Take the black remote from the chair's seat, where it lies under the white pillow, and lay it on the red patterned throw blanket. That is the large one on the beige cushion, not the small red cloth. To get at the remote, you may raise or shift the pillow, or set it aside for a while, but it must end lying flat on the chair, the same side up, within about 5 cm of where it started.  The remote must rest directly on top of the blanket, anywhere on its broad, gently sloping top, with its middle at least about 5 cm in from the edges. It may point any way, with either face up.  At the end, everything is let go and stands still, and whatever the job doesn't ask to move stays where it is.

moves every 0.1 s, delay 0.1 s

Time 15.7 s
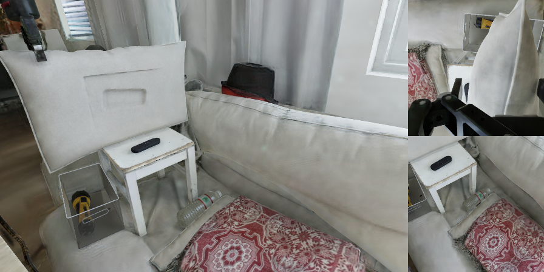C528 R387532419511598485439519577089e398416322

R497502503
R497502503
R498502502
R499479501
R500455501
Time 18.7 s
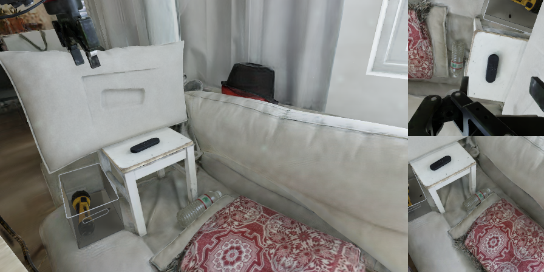C528 R428532400507599511423498564072e397408295

R526534504500495499500
R526536505500495499494
R526538507501495498494
R529542508502495498495
R524535506501496498500
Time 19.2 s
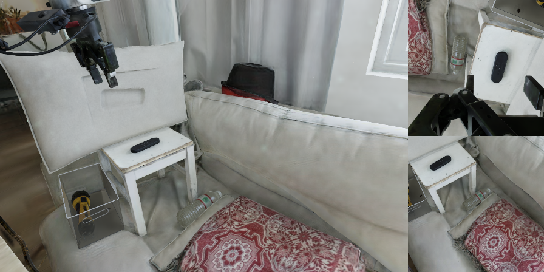C528 R436545401508599514420498560063e403410304

R521538510502496499500
R518540515503495498500
R518545520505495498500
R515538517503496498500
R512540521504497499500
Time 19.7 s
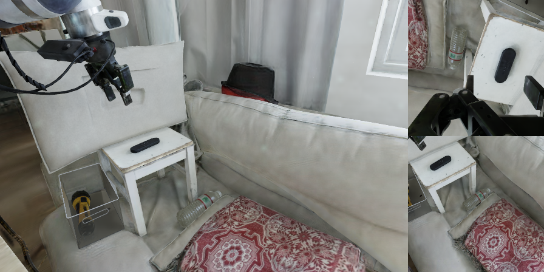C528 R441557403509598519417497556063e409414314

R508540527506498499500
R505541532507499498500
R504537527505499499500
R503535525504499499500
R504531524504499499500
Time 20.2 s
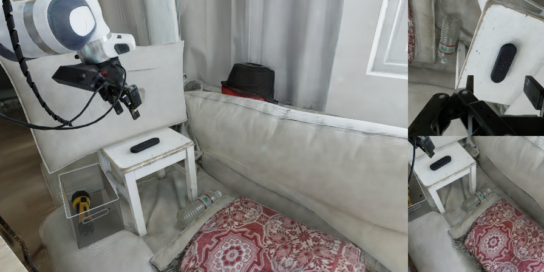C528 R442569410510596527416494553063e413422326

R506527522504500498500
R505524519504500498500
R505522517503500499500
R505519515
R506517513502501499500
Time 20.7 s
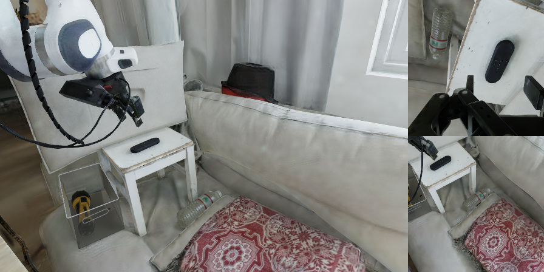C528 R441576415510594532415492552063e414428335

R506515513
R505515512502501499500
R504515512
R505513510
R506511508
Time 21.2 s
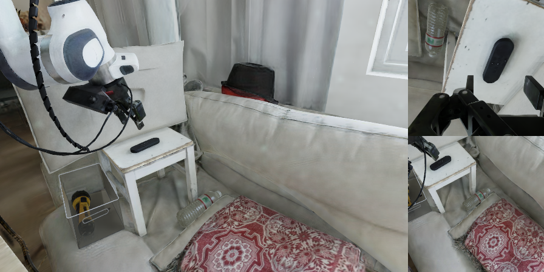C528 R441580417511593535415491551063e415431338

R506509506
R506507505
R505506505
R503505503
R501503502
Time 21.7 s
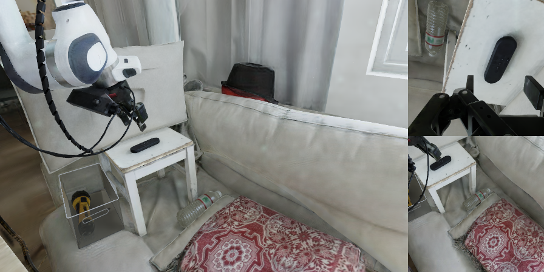C528 R442582419511593535415491552063e415433340

hold
hold
R500498499
R500498499
R500498499
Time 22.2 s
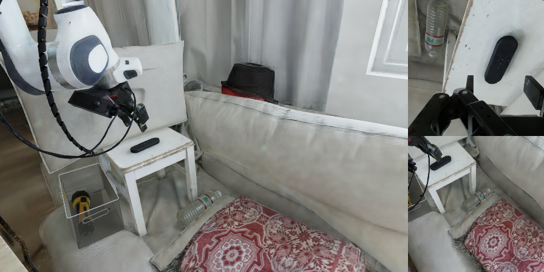C528 R442583420511593535415491552063e415434342

R500498499
R500498499
R500498499
R500498499
R500498499
R498510508
R495522516
R493534525
R492542530
R495538526
R499537523
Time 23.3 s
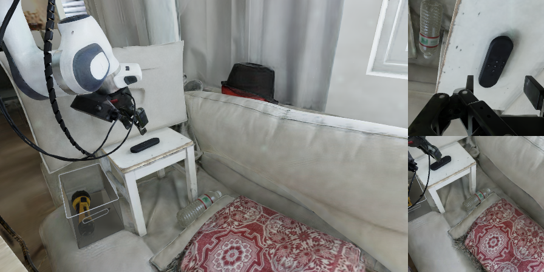C528 R440588424511593534416491553063e414439346

R503533519
R504527515
R505525512
R504523510
R504522509
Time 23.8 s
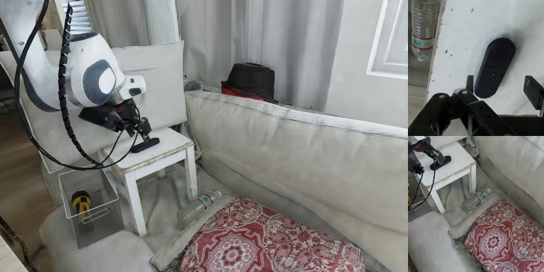C528 R440596429511593534416491553063e414447352

R503517507
R503516506
R503515506
R504516506
R504516505
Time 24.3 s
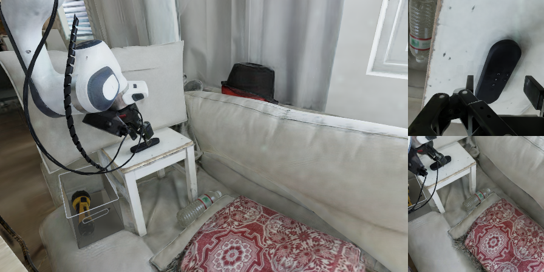C528 R441601431512593534416491553063e415451354

R504517505
R504514504501499500460
R503512503501499500460
R503509503501499500460
R503508502501499500460
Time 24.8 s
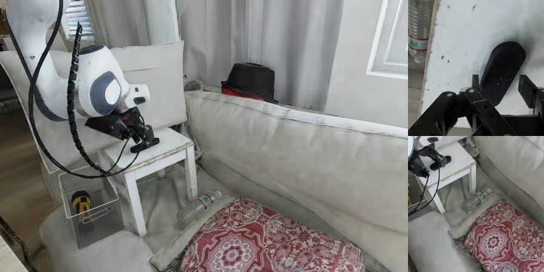C528 R441604431512593534415491553047e415454355

R503507502500499500460
R503507501500499500462
R502507501500499501462
R501506500500500501462
R499506500
